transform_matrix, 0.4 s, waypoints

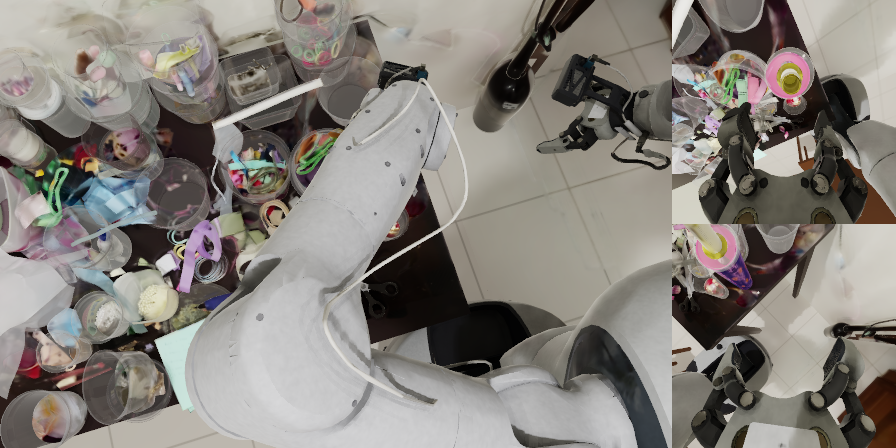R 407 -39 250, 41 49 -77, 77 -64 0, 120. L 398 244 268, 21 -10 -97, -47 -88 -1, 80. Camera 149 398 1029, 21 -5 -98, -24 -97 0
right matrix: 0.496 0.765 0.411 0.407 0.590 -0.644 0.488 -0.039 0.638 0.000 -0.770 0.250; gripper: 0.120
left matrix: 0.860 -0.466 0.210 0.398 -0.455 -0.885 -0.102 0.244 0.233 -0.008 -0.972 0.268; gripper: 0.080

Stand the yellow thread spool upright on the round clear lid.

left matrix: 0.859 -0.466 0.213 0.365 -0.453 -0.885 -0.109 0.278 0.239 -0.003 -0.971 0.301; gripper: 0.120
